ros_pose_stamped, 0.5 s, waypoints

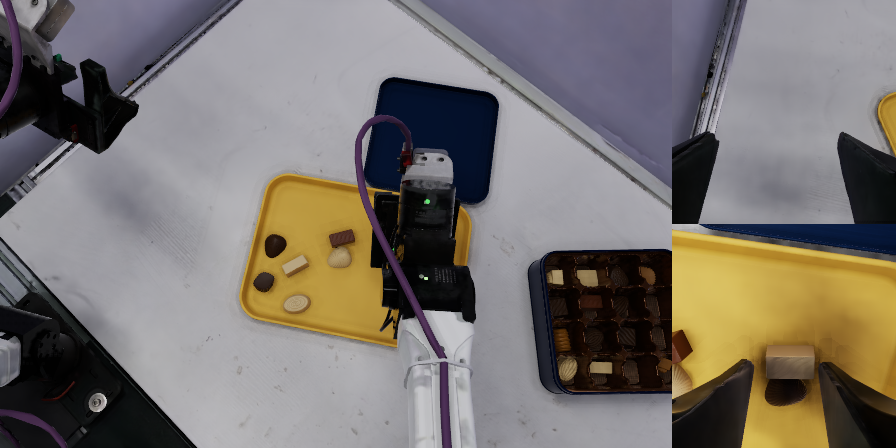R 442 57 31, 43 35 -83, 62 -78 0, 47. L 293 421 223, 84 17 -51, 20 -98 0, 86. Camera 247 -6 762, 19 20 -96, 68 -73 -2
right_pose: {position: {x: 0.4417, y: 0.0568, z: 0.0307}, orientation: {x: -0.903, y: -0.315, z: -0.274, w: 0.098}}
right_gripper: {position: 0.0469}
left_pose: {position: {x: 0.2927, y: 0.4211, z: 0.2229}, orientation: {x: -0.865, y: -0.090, z: -0.490, w: 0.050}}
left_gripper: {position: 0.0863}

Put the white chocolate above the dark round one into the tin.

right_pose: {position: {x: 0.4459, y: 0.0581, z: 0.0287}, orientation: {x: -0.902, y: -0.313, z: -0.282, w: 0.099}}
right_gripper: {position: 0.0473}
left_pose: {position: {x: 0.2927, y: 0.4209, z: 0.2229}, orientation: {x: -0.865, y: -0.089, z: -0.490, w: 0.049}}
left_gripper: {position: 0.0864}
